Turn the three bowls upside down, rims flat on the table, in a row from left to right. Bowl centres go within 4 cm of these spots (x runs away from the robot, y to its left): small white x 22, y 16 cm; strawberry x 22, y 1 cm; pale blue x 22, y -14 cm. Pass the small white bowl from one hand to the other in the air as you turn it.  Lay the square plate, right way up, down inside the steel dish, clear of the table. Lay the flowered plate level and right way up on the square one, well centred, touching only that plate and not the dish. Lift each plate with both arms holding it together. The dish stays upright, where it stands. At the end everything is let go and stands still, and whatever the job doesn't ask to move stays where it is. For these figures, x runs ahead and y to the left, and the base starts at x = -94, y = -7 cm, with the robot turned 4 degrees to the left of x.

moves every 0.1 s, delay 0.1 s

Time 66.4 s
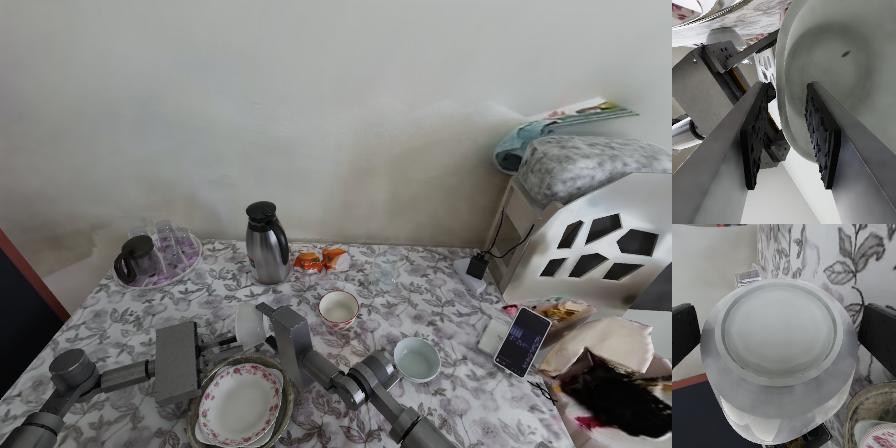C537 R455675377435531569514594470094e570651275 L443675362594502535466484593020e374655259 E500537

R503499504505496495490e515497520 L491496497
R505497509509491489490e526493536 L493491498
R508497514511490487490 L496494499
R506497514511491488490 L499499499
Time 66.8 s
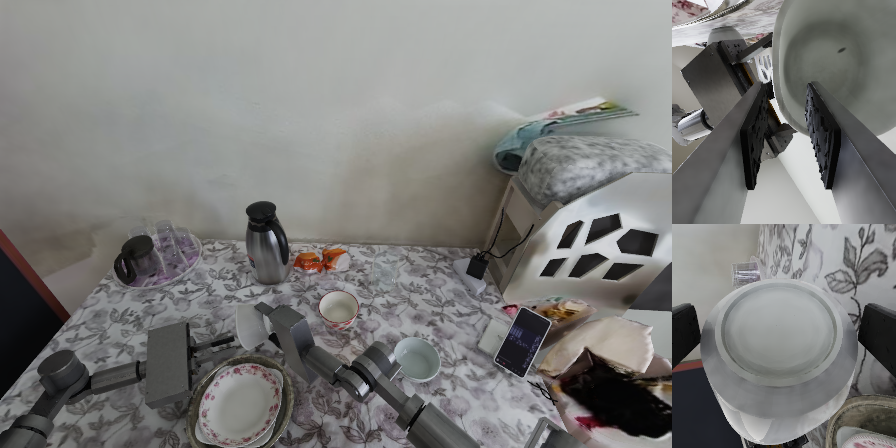C537 R456674379432532566525595480094e575649282 L440674361594502535466484593020e373655258 E500537

R506498512511491487490
R506497512511491487490
R505497512511490487490
R505498512510490487490
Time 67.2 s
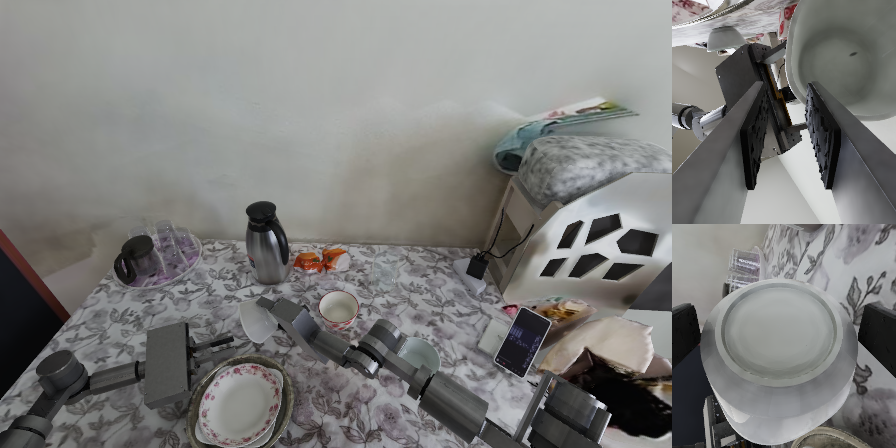C537 R458673384430535562544590500094e583643296 L440674361594502535466484593020e372655257 E500537

R505498512511491487490e509483523
R505498511511491487490e505486517
R504500509510491488490
R504499511511491487490
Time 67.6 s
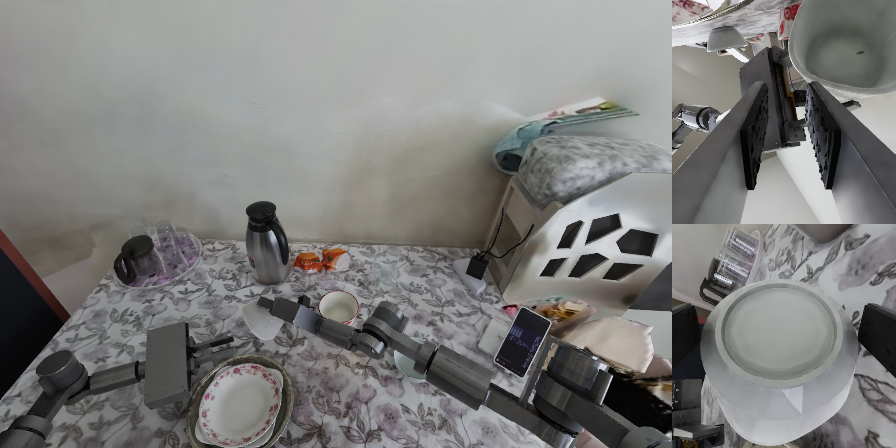C537 R459673388428539557559578521093e587635307 L440674361594502535466484593020e372655257 E500537

R504500511511490487490
R503501510510490487490e498492507
R503503508509491488490
R502503507510491488490
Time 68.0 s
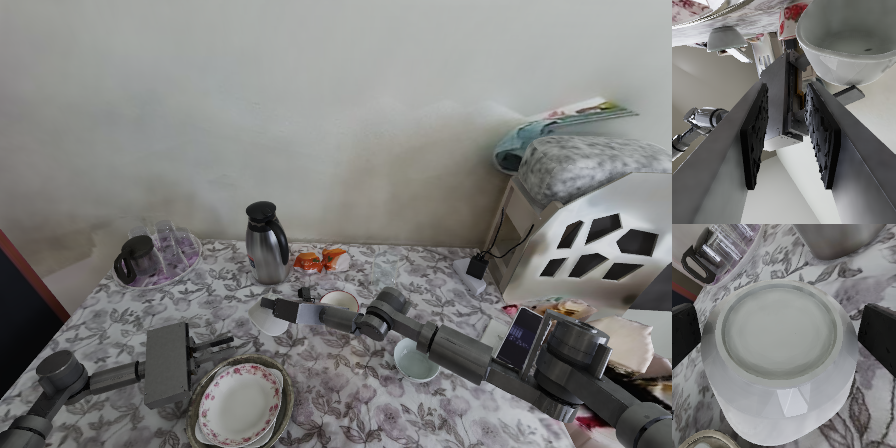C537 R462675392428545553569559542093e589629314 L440674361594502535466484593020e372655257 E500537

R502503507510491488490
R502504506510491488490
R501506505510491487490
R500507504510491487490
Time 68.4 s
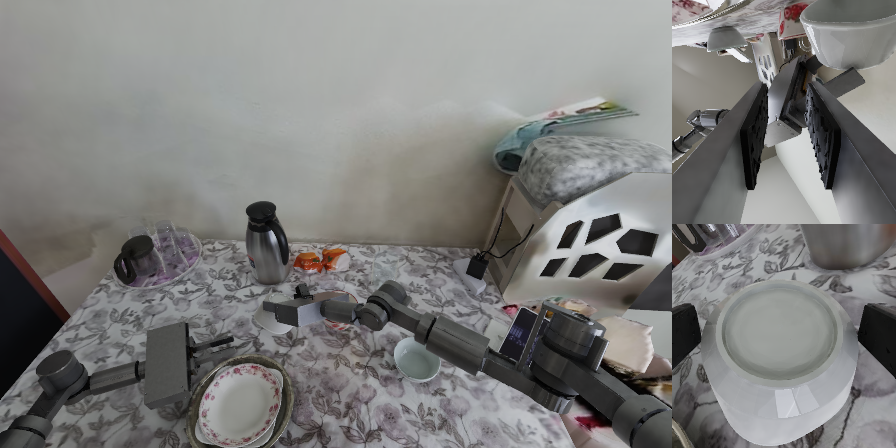C537 R462676395430550551571538560093e587626316 L440674361594502535466484593020e372655257 E500537

R500507503509491489490e491500498
R501507503508492490490
R500505502506495493490
R499504501506495493490
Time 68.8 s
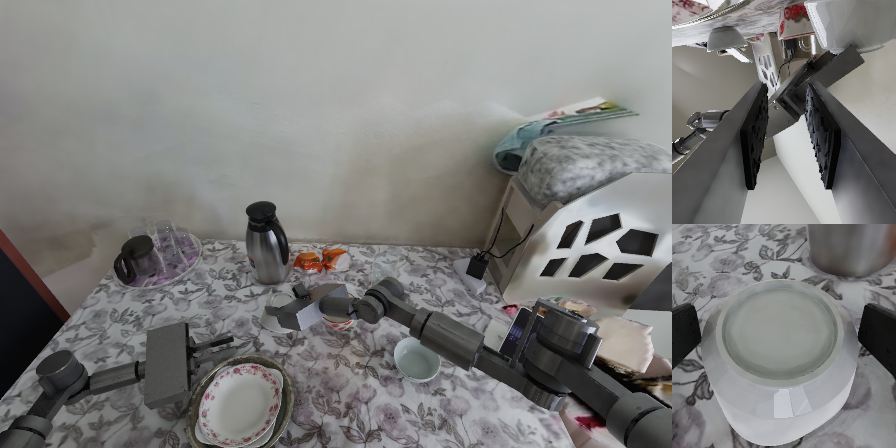C537 R463679396432555549567518572093e584625316 L440674361594502535466484593020e372655257 E500537

R499505500505495493490e491506493
R499505501505496494490e490508491
R499505500504496495490
R500504499503497497490
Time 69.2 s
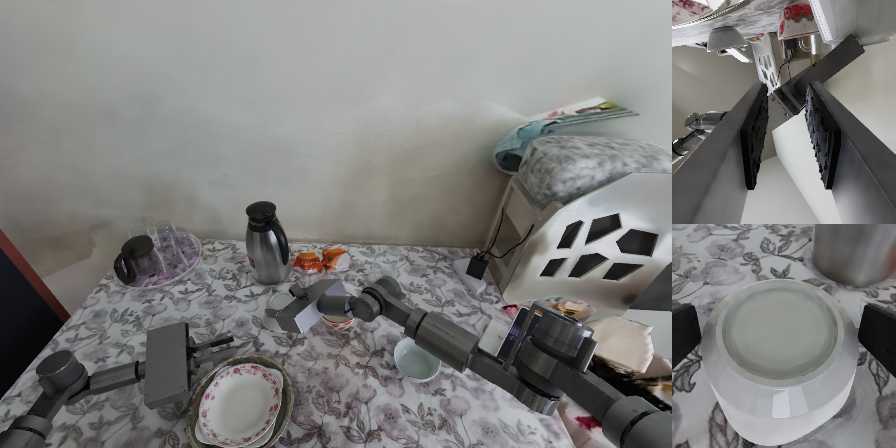C537 R462681397434557549563505578093e581626315 L440674361594502535466484593020e372655257 E500537

R500502500e494508491
R500503500500500499490e491511487
R500505499
R499504500501499499490
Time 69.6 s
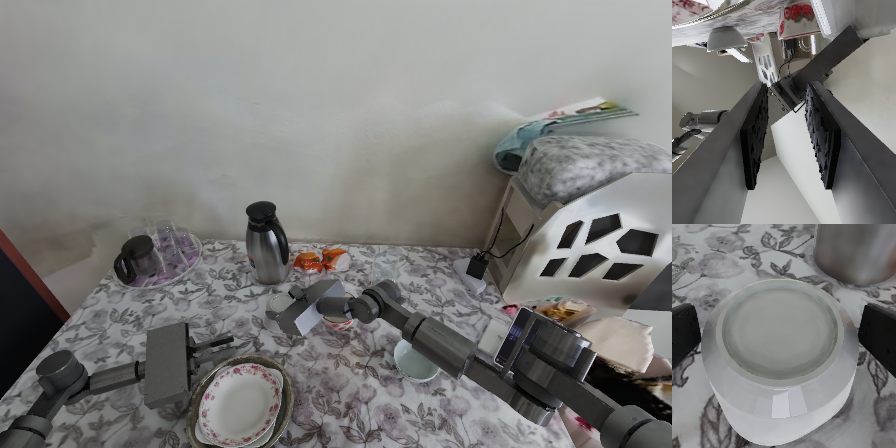C537 R462682397435557549561503579093e578628312 L440674361594502535466484593020e372655257 E500537

R500504501
R500503500e491509488
R500504500501499499490e489511485
R499505499
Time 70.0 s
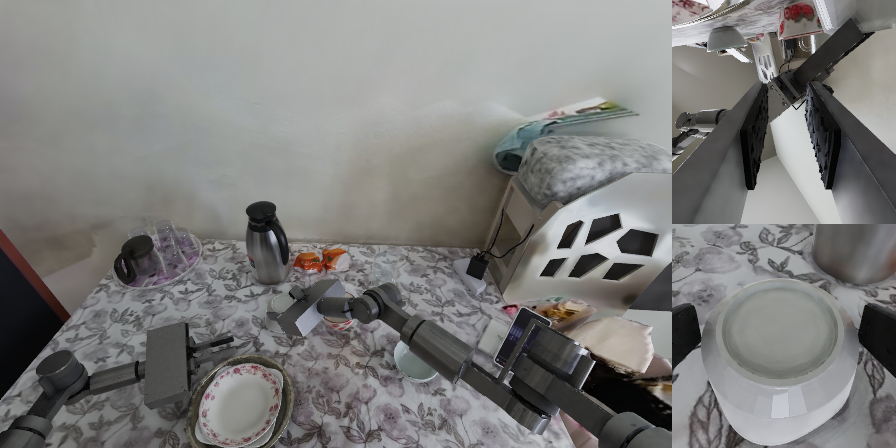C537 R462683397434557549560500580093e576630309 L440674361594502535466484593020e372655257 E500537

R500504500
R500504500
R500503500500499499490e494504493
Re494503494
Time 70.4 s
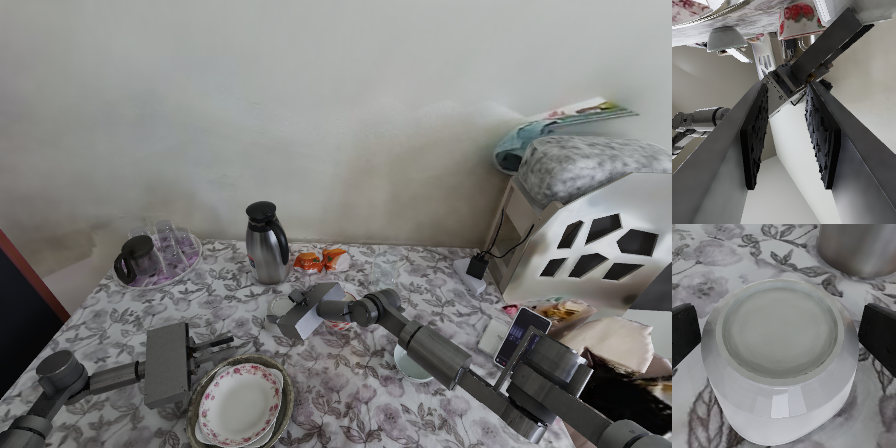C537 R462685397435558549560500580093e575631307 L440674361594502535466484593020e372655257 E500537

hold
hold
hold
R500500499500500500514
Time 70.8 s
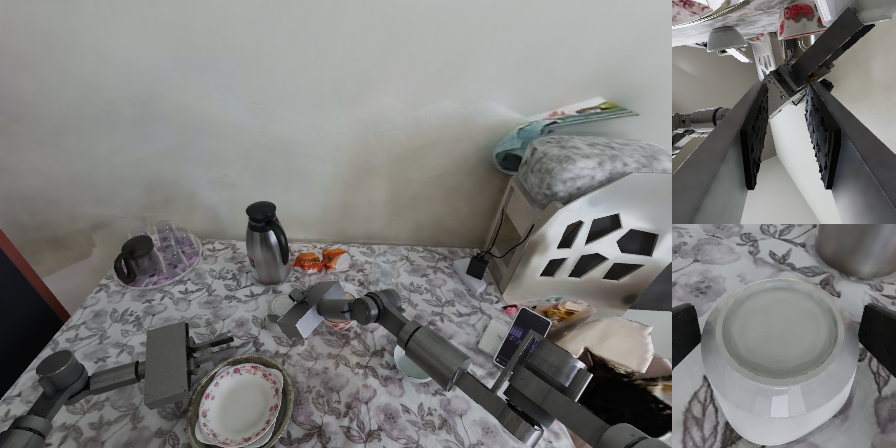C537 R463685398435558549560499580093e573632306 L440674361594502535466484593020e372655257 E500537

hold
R500496500
R500492500
R500488500
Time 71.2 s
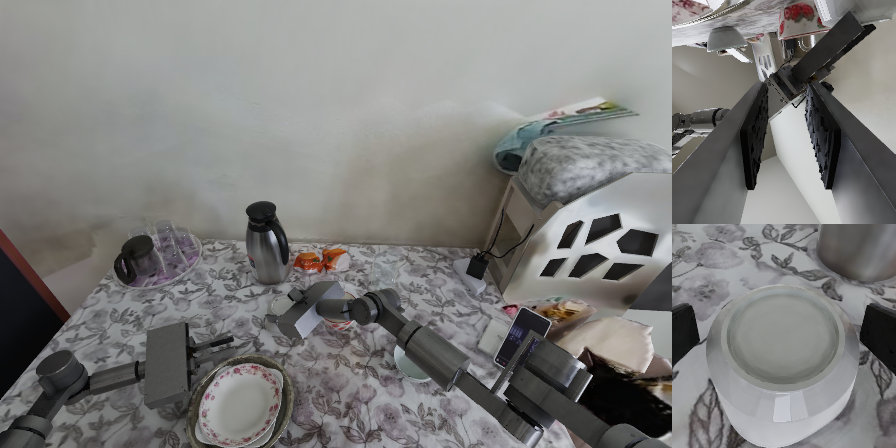C537 R462683397434558549560500580096e573632306 L440674361594502535466484593020e372655257 E500537

R500487500
R500486500
R501490501
R501490501501500500460
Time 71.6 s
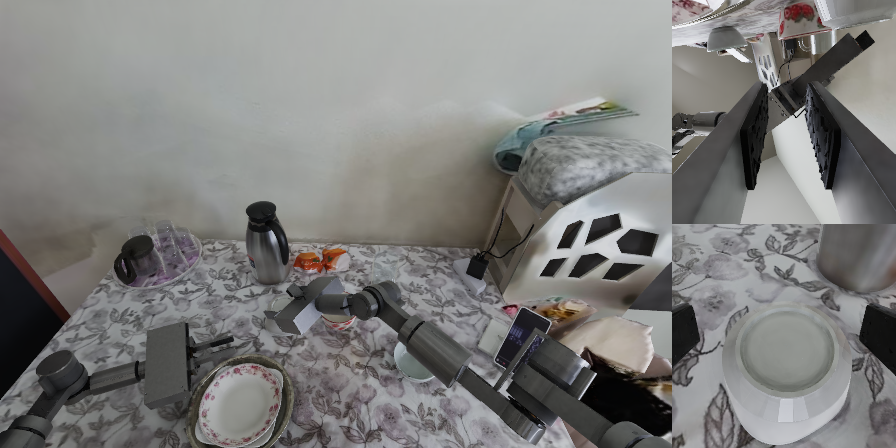C537 R462679397434558549559500580096e575631307 L440674361594502535466484593020e372655257 E500537

R500487500500500500460e499501498
R500486500500500500462e498500499
R500492500500501500478
R500498499500500500491
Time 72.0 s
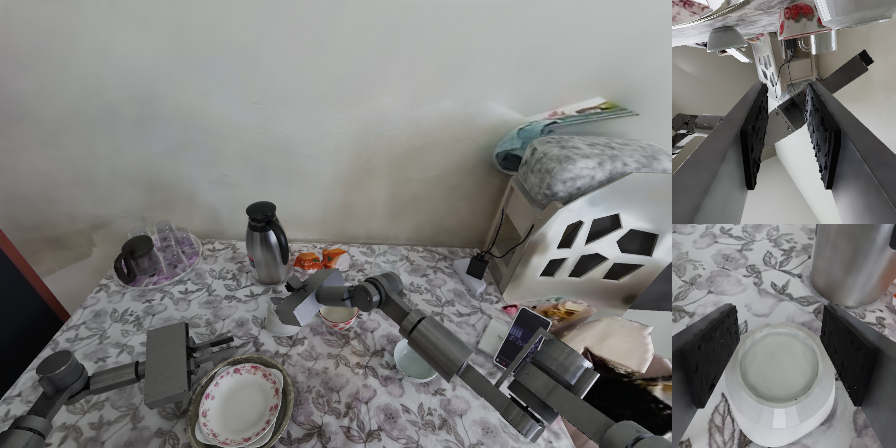C537 R462673398434557550560500580044e575631308 L440674361594502535466484593020e372655257 E500537

hold
hold
hold
hold
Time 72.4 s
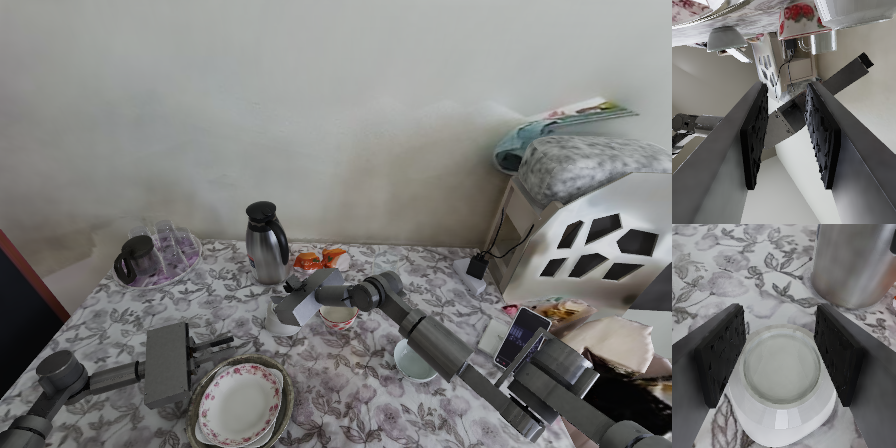C537 R462672398434557549560500580040e575631308 L440674361594502535466484593020e372655257 E500537

Re500500500
R501500500498502500500e499500500
R502500499495504501500e498500500
R503501499494505502500e497500499
R503501499491507503500e496500499
R505502498489509503500e495499499
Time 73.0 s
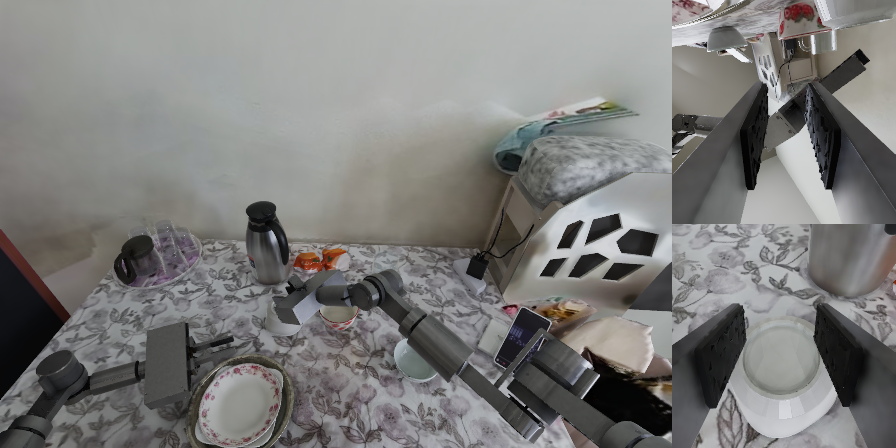C537 R463673397436560549564507576040e574631308 L440674361594502535466484593020e372655257 E500537

R506501498488511503500e495499499
R508502499487512504500e494499499
R509502498485513504500e494499498
R511503498484516504500e493498498
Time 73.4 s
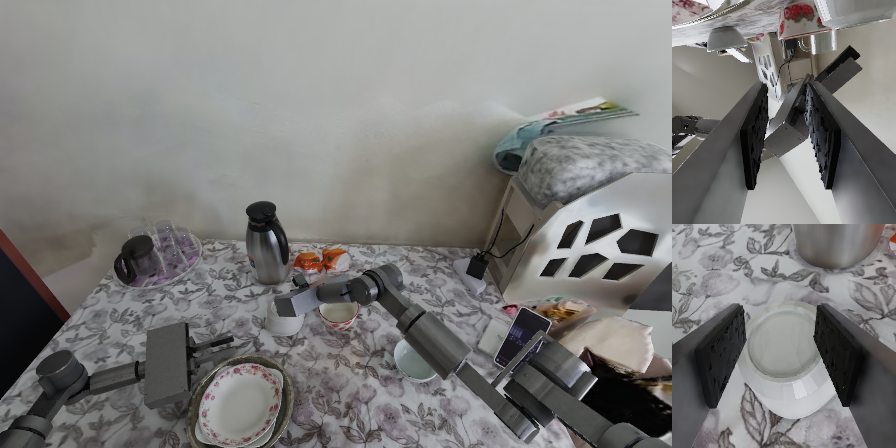C537 R466674397441565547575524562039e572630307 L440674361594502535466484593020e372655257 E500537

R512502498484518505500e493499498
R514502497483518505500e493499498
R517503497482520504500e492498498
R518503497482522504500e492498498
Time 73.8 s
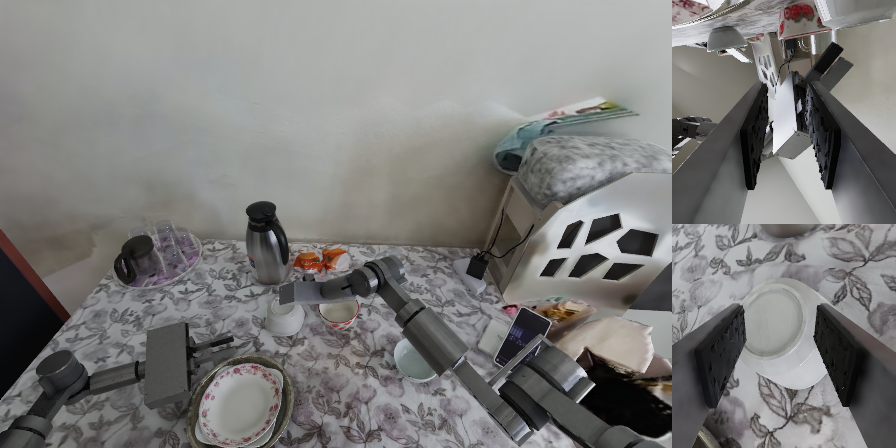C537 R472676396448573544585542531039e569630306 L440674361594502535466484593020e372655257 E500537

R519504496483523504500e493498498
R521504496483524504500e493499497
R522503495483524504500e493498497
R523503494483525504500e493498498
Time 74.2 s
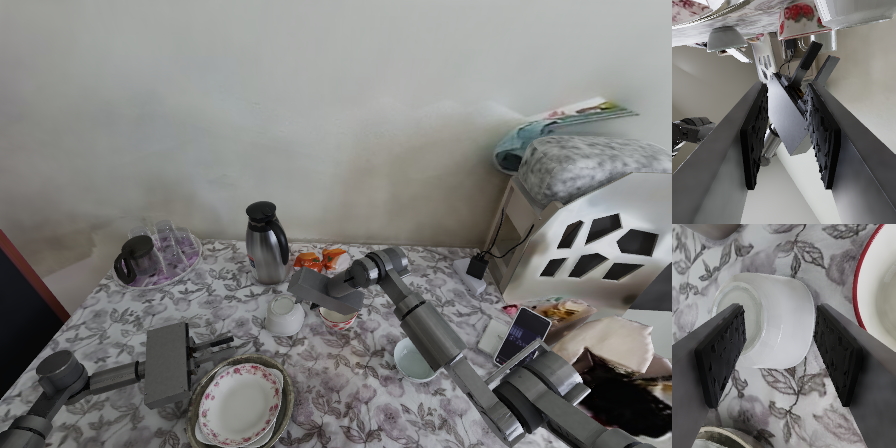C537 R480677394458581541586550489039e566629305 L440674361594502535466484593020e372655257 E500537

R524504493484526503500e493498498
R523504492485526502500e493498498
R523503491485525502500e493497498
R523503491486525502500e494498498
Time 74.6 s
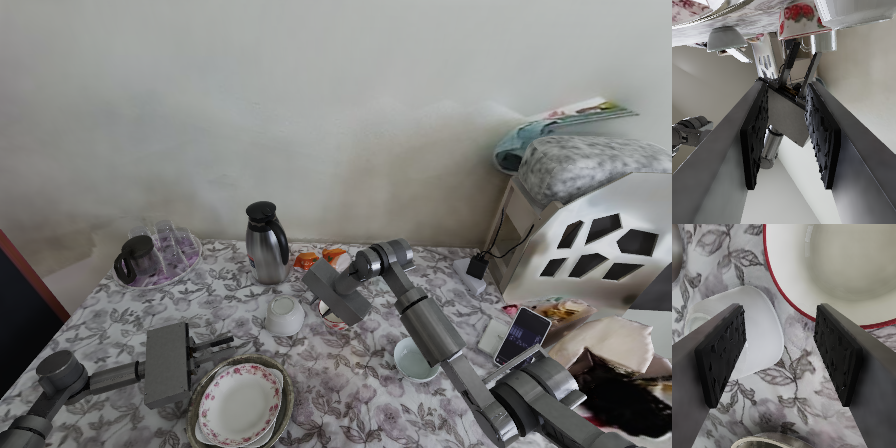C537 R490679391468588535571547447039e563628304 L440674361594502535466484593020e372655257 E500537

R522502491487524502500e495498498
R521502490489523501500e495499498
R520502490490522500500e495499498
R517502490491519500500e495498498
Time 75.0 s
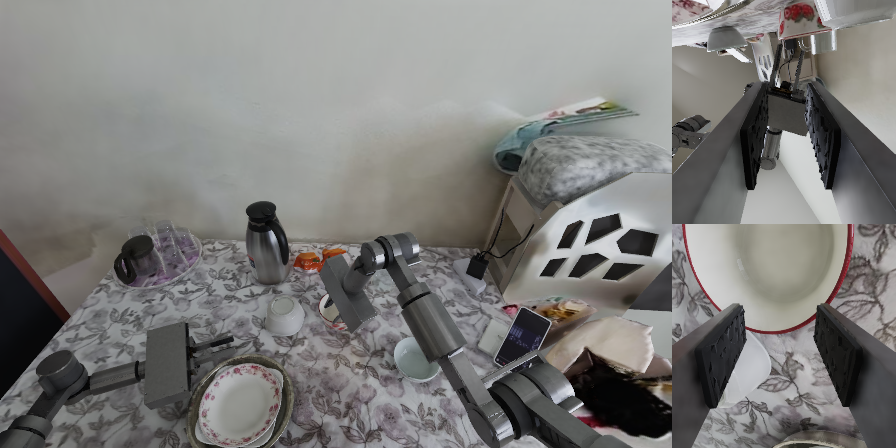C537 R499680387477593528545536418039e561627304 L440674361594502535466484593020e372655257 E500537

R515501491492517500500e496498499
R513501492493515500500e497498499
R511501494494512500500e497499499
R508500496496509500500e498499499
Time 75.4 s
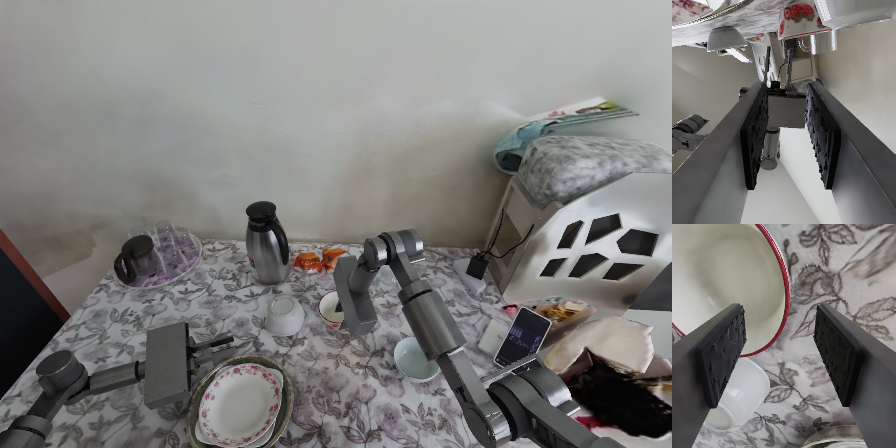C537 R505681383482596522525526407039e560627303 L440674361594502535466484593020e372655257 E500537

R505500497498505500500e499500499
R502500499e500500500
hold
hold
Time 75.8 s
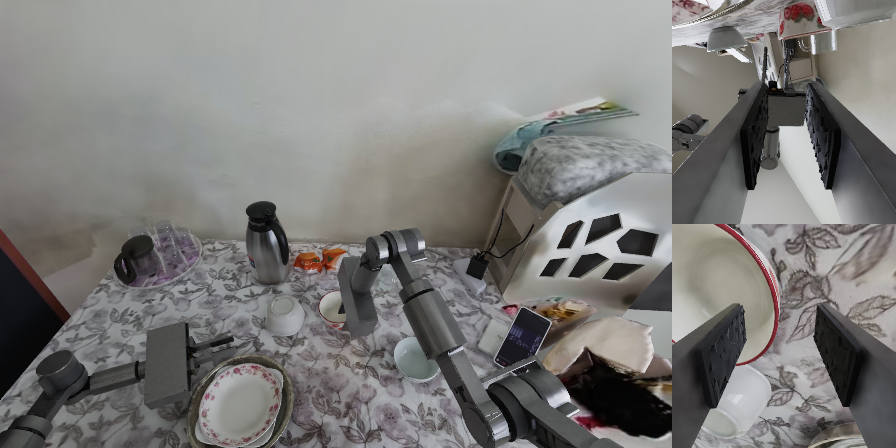C537 R506681382483596521520524405039e559627303 L440674361594502535466484593020e372655257 E500537

hold
hold
R499503502 L503499503502500501540
R497506504499501500500 L506498505505501502540
R496507504 L507498505505501502540
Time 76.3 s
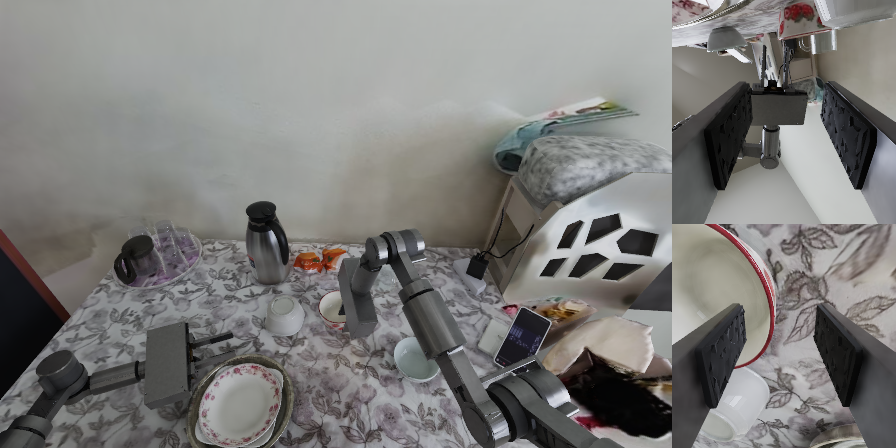C537 R506682382484597519519522404039e559626303 L440674361594503535466482592050e372655257 E500537

R496506504 L507498505505500502534
R498504502e506498507 L505499503503500502520
R499504501e508499507 L504499503503501501500
R500505503 L505499504503501501500
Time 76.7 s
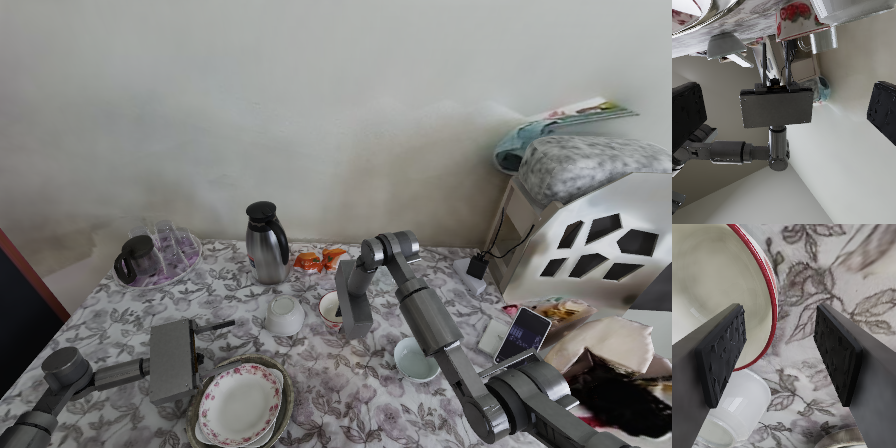C537 R504684383483597519518522404039e559625305 L442673362594503535467476591094e374655259 E500537

R500505502 L505499504503500501500
R500505502 L504499503503500501500
R499504501499501500500 L504500502502501501500
R500503501 L503499503502501501500
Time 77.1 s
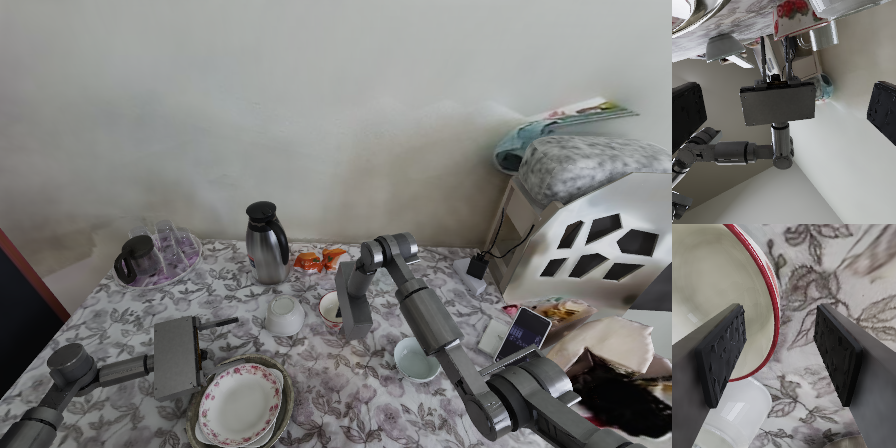C537 R504687384483597519518522404039e560625306 L444673364594503534468472590094e375655261 E500537

R500503502e506500504 L503499503503500501500
R500504501e507500504 L503499502
R501503501 L503500501501500501500
R500502501500500500480 L503500502502500501500
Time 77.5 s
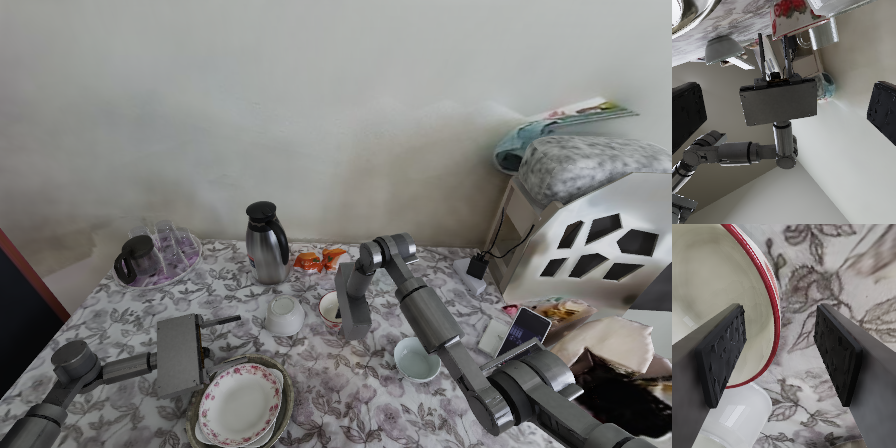C537 R504688384483597518518521404039e562624307 L445673365594504534469469590094e376655262 E500537

R500503501500500500480 L503500502502501501500
R500504501500500500492 L503499502502501501500
R500504501 L503499502502500501500
R500503501 L503500502502500501500
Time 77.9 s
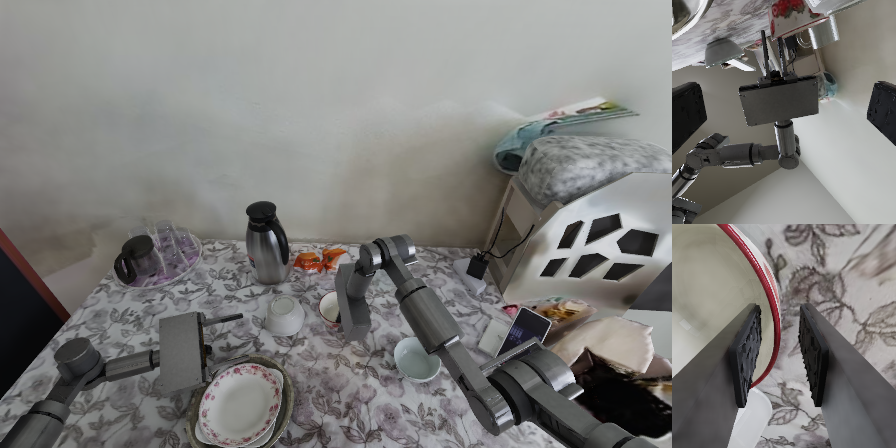C537 R504689384483597518517521404021e562624307 L446673366594504534470466589094e376655263 E500537

R500503501 L503500502503500501500
R500504501 L503499502
R500502500e505501503 L502499501
Re505501503
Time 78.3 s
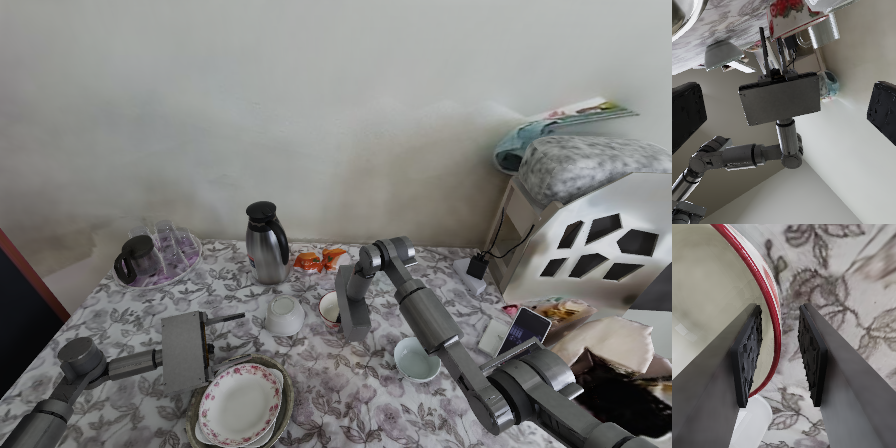C537 R504691385483597518518521404020e562624307 L447673366594504534470463588094e377655263 E500537

hold
hold
hold
R500500500501500500480
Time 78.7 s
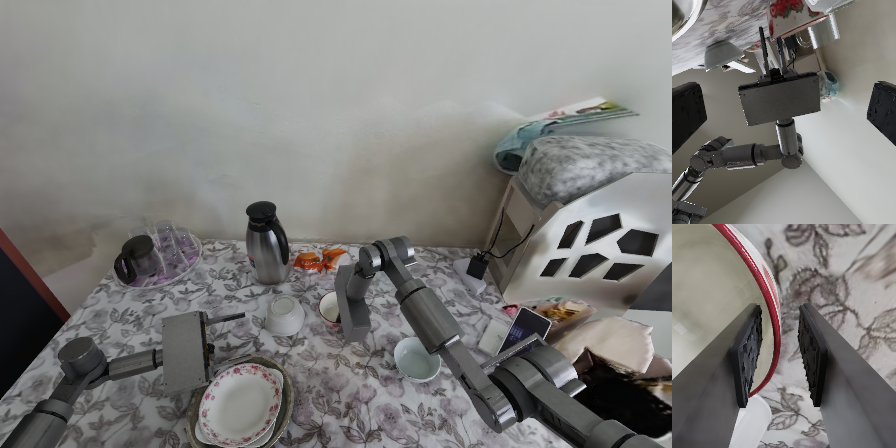C537 R504691385483597518518521404020e563624308 L447673366594504534470463588094e377655263 E500537

R500500500500500500480
hold
R500500500500500500495
R500500500501500500495
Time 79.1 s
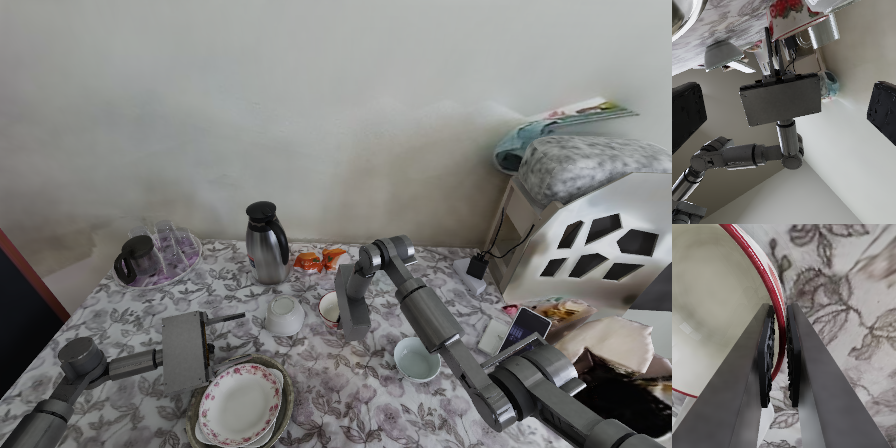C537 R504690385483597519518522404006e563624308 L447673366594504534470463588094e377655263 E500537

R499495499500501502495 L504500503503501502500
R499489498498503504495 L509499507506501503500
R497487498497506510495 L511497508508501503500
R495487497496509514495 L511498507508501503500
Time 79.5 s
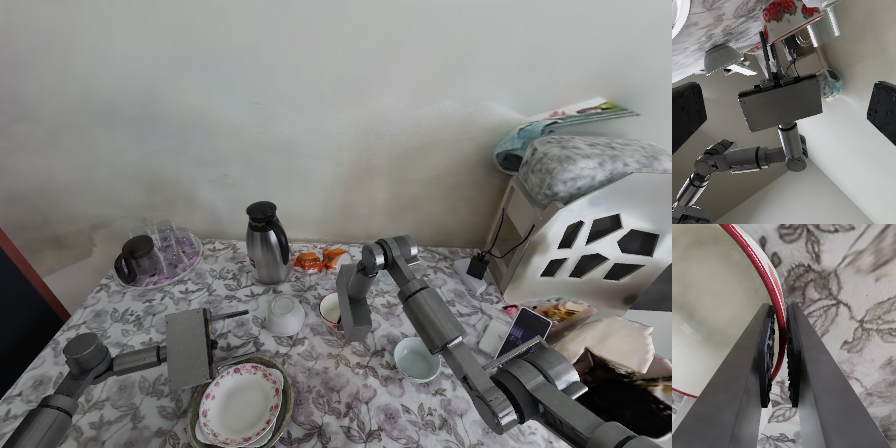C537 R504688384479596517514520403006e564625307 L450672368594505533472457586094e378654265 E500537

R496487497495510516495 L511498508507501503500
R495489495495509516495 L511498508507502503500
R495489495495509516495 L511497507507502503500
R495489494495510516495e516516490 L511497507507501503500
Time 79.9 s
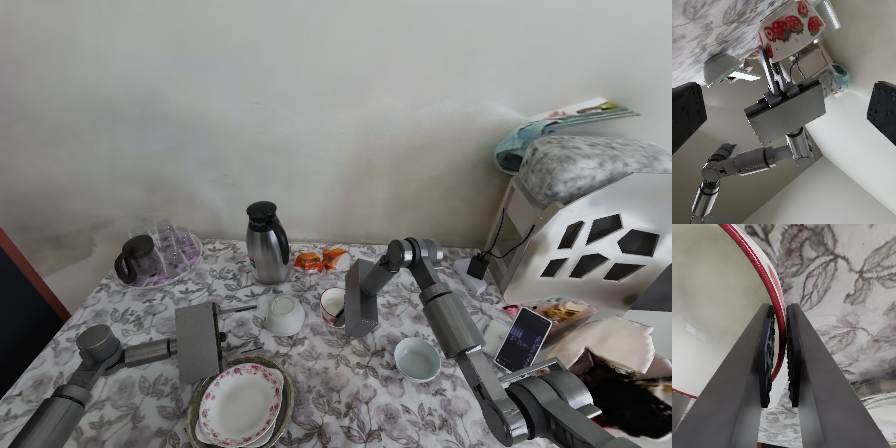C537 R501683383460590515496515401006e569630304 L454671371595506531476446581094e381654269 E500537

R495489494495510516495e516516489 L511498507507501503500
R496489494495509516495 L511498508507501503500
R494489493495509517495 L511498508507501503500
R494489494495509516495 L511499507507501503500
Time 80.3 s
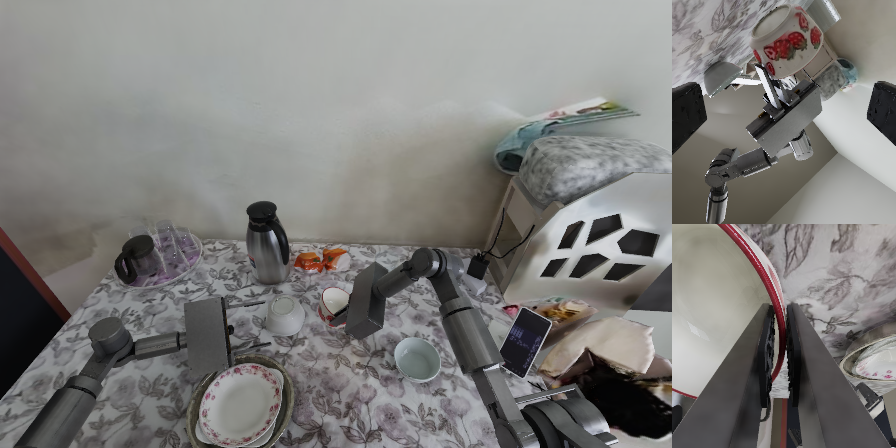C537 R499678380441580515479504402006e573637299 L459671374595507531480437575094e384653273 E500537

R495490493495510516495 L511499507507501503500
R495489493495510516495 L512499507507501503500
R495490493495509516495e506515478 L511499507507501503500
R494490493495509516495e507515478 L511499507507501503500
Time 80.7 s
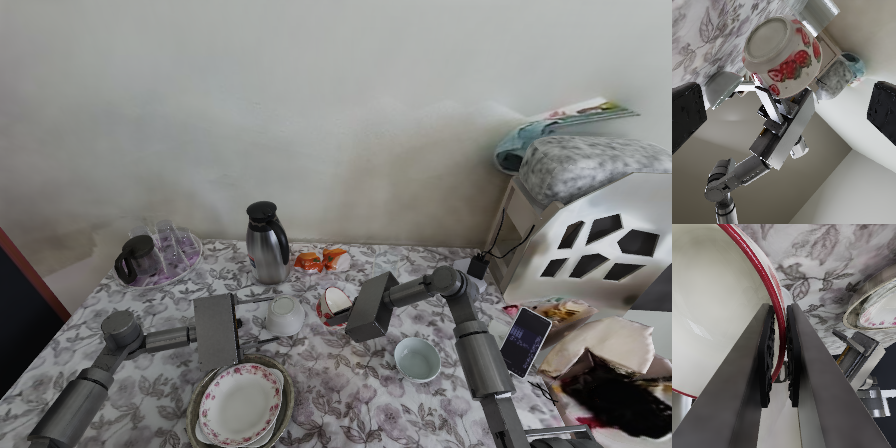C537 R496673377426565519466489406006e574643289 L464670377595508530485429568094e387652276 E500537

R496490493495510516495 L511499507507501503500
R496490493495510516495 L512499507507501503500
R495491493495509516495 L512500506507501503500
R495491493495509516495 L511500506507501502500
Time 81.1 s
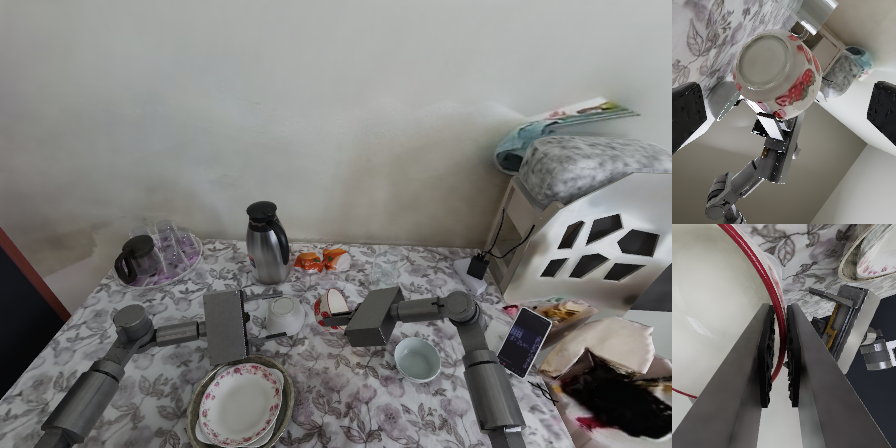C537 R494669374416548526458473413006e574649279 L468670380595509529489421560094e389652279 E500537

R497494495497505510495e503508484 L507500504504501501500
R497494496497505508495e506507486 L506500503503501502500
R498493497497507510496 L508501504505501502500
R497494495497506510495 L508501504505501502500
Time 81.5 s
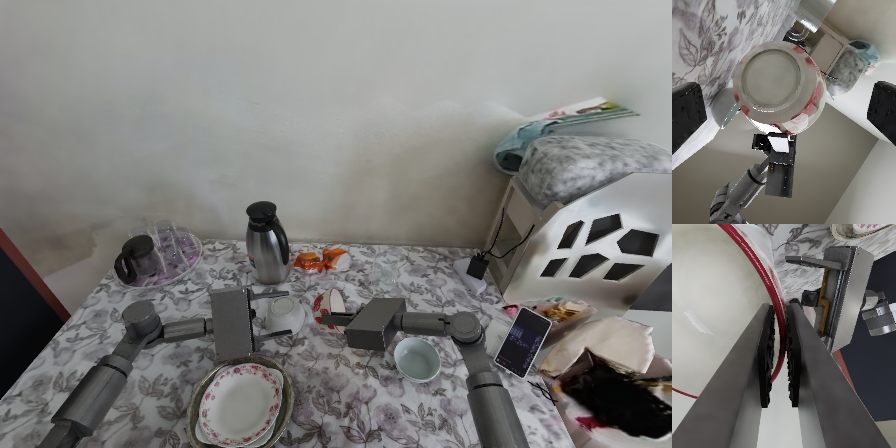C537 R493665373412535533455462420006e573652271 L472671382595510529492417555094e391651282 E500537

R497495495497505510495 L507501503504501502500
R498495495498505509495e502506483 L506502502504500502500
R498495496498505508495e504506484 L506502502504500501500
R499497496498504507495 L506502501503501501500
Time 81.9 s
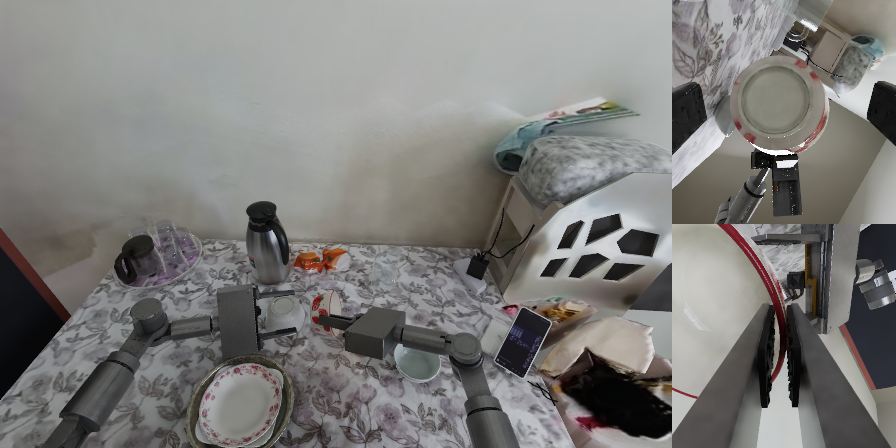C537 R492663371411524539455452425006e571654263 L475671383595511529495413549094e393650283 E500537

R499497497498503506495 L505502501
R498497497499502504496 L504501500502500501500
R499498499499502503495e508504495 L504501500
R499498499499502502496e511505497 L504501500502500500500
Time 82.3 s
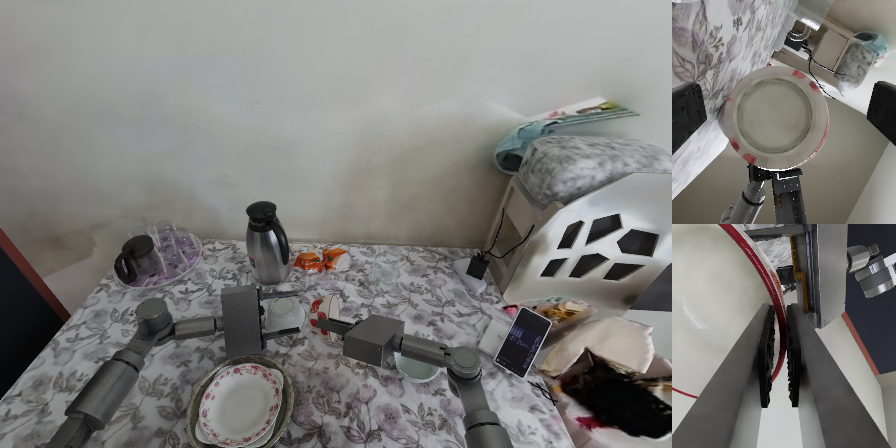C537 R491663370411518542455446429006e571655259 L477672383595511528497412547094e395650284 E500537

R500499498500501502495 L504501500
R500498499500501502496 L503502500501500501500
L503500499
L504500499
